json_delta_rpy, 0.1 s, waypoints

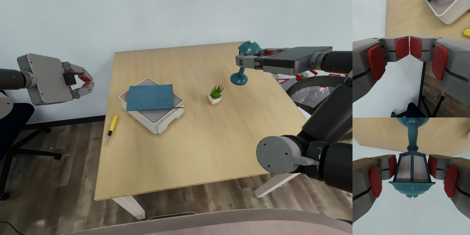R 652 -363 286, 85 24 -47, -29 96 -2, 61. L 687 295 194, 72 -24 -65, -68 -11 -72, 6. Base. Head -7 52. Camera 77 -9 672, 61 -7 -79, -12 -99 0

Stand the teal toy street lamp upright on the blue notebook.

{"right": {"position": {"x": 1.2, "y": 26.4, "z": 3.0}, "rotation": {"roll": 0.2, "pitch": 0.1, "yaw": -1.5}, "grip": 0.57}, "left": {"position": {"x": 0.1, "y": 0.2, "z": 0.1}, "rotation": {"roll": -0.1, "pitch": 0.0, "yaw": 0.2}, "grip": 0.05}, "head": {"pan": 0.1, "tilt": -0.1}}
